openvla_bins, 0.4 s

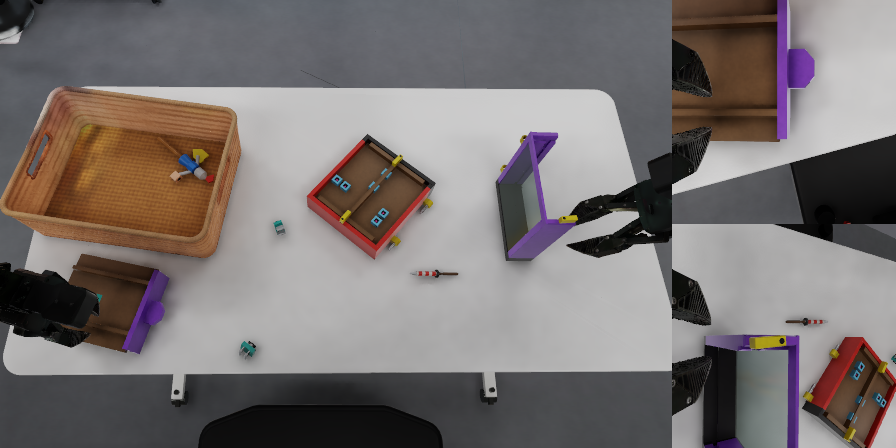R 394 19 813, -60 30 74, 1 -93 38, 30. L -418 167 819, 13 42 90, -25 89 -38, 29. Camera 872, 2 -39 -92

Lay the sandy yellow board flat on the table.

128 128 128 128 128 128 83 129 131 133 128 128 128 0
